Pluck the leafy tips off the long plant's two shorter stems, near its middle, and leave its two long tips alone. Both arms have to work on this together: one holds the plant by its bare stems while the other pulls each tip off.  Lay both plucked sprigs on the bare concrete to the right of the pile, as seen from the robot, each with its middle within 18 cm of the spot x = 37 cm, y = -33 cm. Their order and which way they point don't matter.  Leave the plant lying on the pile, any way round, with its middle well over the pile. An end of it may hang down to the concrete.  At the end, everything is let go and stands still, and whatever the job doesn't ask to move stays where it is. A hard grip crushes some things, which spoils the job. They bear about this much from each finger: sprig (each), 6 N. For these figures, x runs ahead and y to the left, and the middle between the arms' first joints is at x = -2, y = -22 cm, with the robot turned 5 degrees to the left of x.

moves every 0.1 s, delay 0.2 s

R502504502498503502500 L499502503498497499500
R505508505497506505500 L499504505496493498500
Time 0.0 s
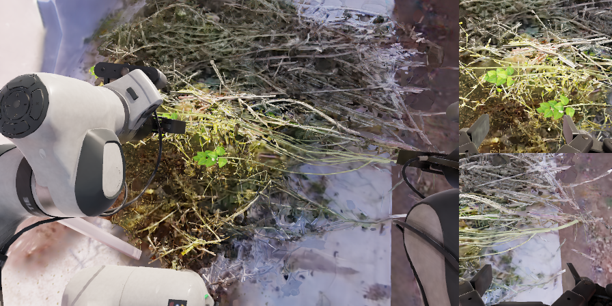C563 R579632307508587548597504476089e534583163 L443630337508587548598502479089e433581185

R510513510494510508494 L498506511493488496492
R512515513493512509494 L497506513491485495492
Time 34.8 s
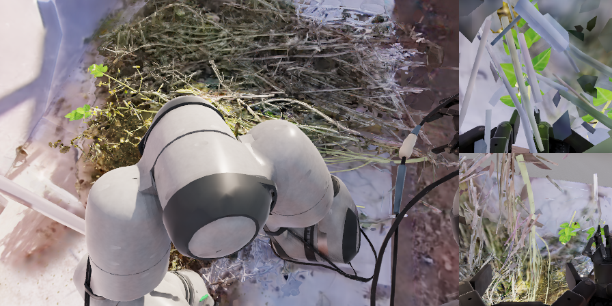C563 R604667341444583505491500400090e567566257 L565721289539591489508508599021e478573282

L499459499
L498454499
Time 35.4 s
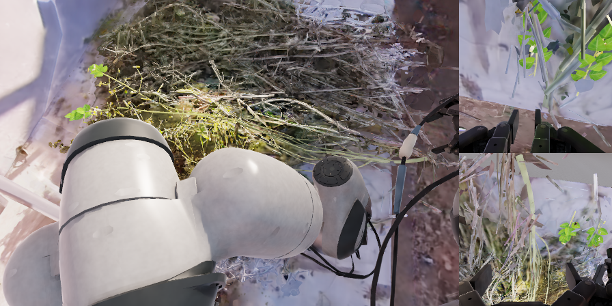C563 R604667341444583505491500400090e567566257 L565694289539591490508508599034e464558260

L499475499500500501540
L499481500499500500537
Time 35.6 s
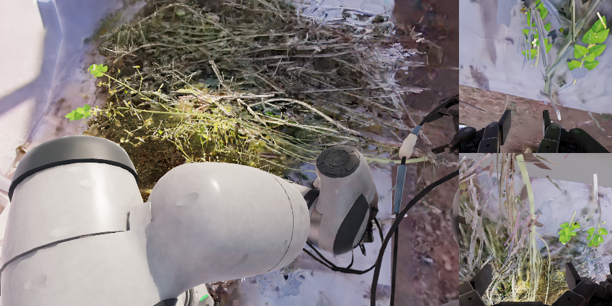C563 R604667341444583505491500400090e567566257 L565686289539591490508508599052e459556254

L499492501499500500527
L499498501500500500518
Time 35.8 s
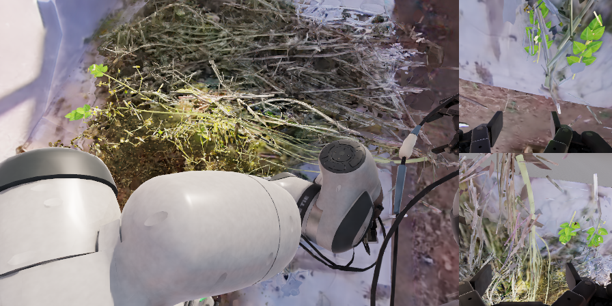C563 R604667341444583505491500400090e567566257 L565682289539591490508508599071e456555252

L500501500500500501509
hold
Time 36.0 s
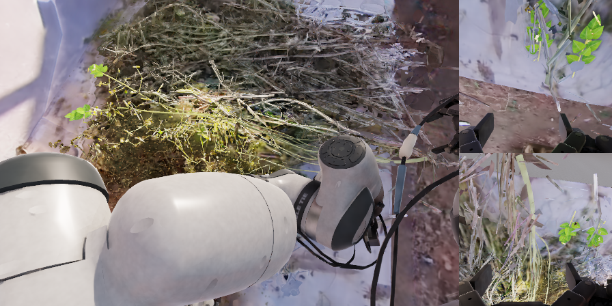C563 R604667341444583505491500400090e567566257 L565681289539591489508508599090e455555251

hold
hold
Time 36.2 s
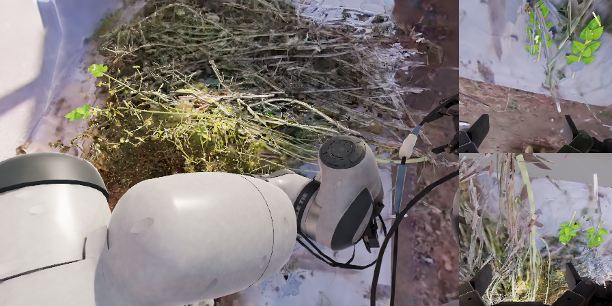C563 R604667341444583505491500400090e567566257 L565681289539592489508508599089e455555251

hold
hold
